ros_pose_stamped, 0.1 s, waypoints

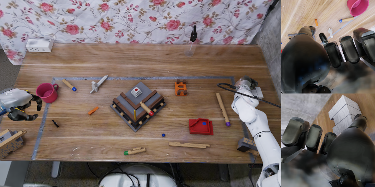R 676 -567 64, 3 -71 -71, -100 -5 0, 72, tips -6 -131 242, -7 -218 242, 9 -150 145, 31 -152 139, 49 -153 126. L 446 397 272, -2 -26 -97, 100 -6 0, 15, tips -30 158 223, -29 182 220, -17 159 128, 3 163 122, 21 171 111. Camera 109 -12 1041, 49 1 -87, 2 -100 0
right_pose: {position: {x: 0.6756, y: -0.5672, z: 0.0645}, orientation: {x: 0.670, y: -0.636, z: 0.277, w: 0.264}}
right_gripper: {position: 0.0718}
right_thumb: {thumb_x: -0.0062, thumb_y: -0.1307, thumb_z: 0.2420}
right_index: {index_x: -0.0070, index_y: -0.2176, index_z: 0.2419}
right_middle: {middle_x: 0.0090, middle_y: -0.1496, middle_z: 0.1449}
right_ring: {ring_x: 0.0306, ring_y: -0.1523, ring_z: 0.1386}
right_little: {little_x: 0.0494, little_y: -0.1525, little_z: 0.1259}
left_pose: {position: {x: 0.4461, y: 0.3975, z: 0.2722}, orientation: {x: 0.723, y: 0.678, z: -0.096, w: 0.089}}
left_gripper: {position: 0.0151}
left_thumb: {thumb_x: -0.0300, thumb_y: 0.1583, thumb_z: 0.2229}
left_index: {index_x: -0.0292, index_y: 0.1823, index_z: 0.2203}
left_middle: {middle_x: -0.0170, middle_y: 0.1587, middle_z: 0.1279}
left_ring: {ring_x: 0.0031, ring_y: 0.1626, ring_z: 0.1222}
left_little: {little_x: 0.0206, little_y: 0.1709, little_z: 0.1108}

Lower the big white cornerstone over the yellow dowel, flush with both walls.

right_pose: {position: {x: 0.6756, y: -0.5686, z: 0.0587}, orientation: {x: 0.671, y: -0.635, z: 0.275, w: 0.264}}
right_gripper: {position: 0.0738}
right_thumb: {thumb_x: -0.0060, thumb_y: -0.1312, thumb_z: 0.2420}
right_index: {index_x: -0.0067, index_y: -0.2169, index_z: 0.2420}
right_middle: {middle_x: 0.0091, middle_y: -0.1496, middle_z: 0.1450}
left_pose: {position: {x: 0.4464, y: 0.3973, z: 0.2727}, orientation: {x: 0.722, y: 0.679, z: -0.096, w: 0.090}}
left_gripper: {position: 0.0166}
left_thumb: {thumb_x: -0.0296, thumb_y: 0.1594, thumb_z: 0.2224}
left_index: {index_x: -0.0288, index_y: 0.1810, index_z: 0.2198}
